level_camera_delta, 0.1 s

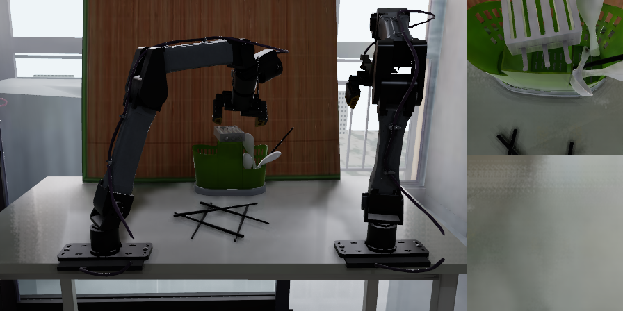R 371 187 1228, -3 90 44, 100 2 2, 93. L 12 236 1258, -10 76 65, 99 8 7, 92. Camera 483, 0 26 97, 100 0 0

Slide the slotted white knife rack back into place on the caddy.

R500500500 L499499537513488495501
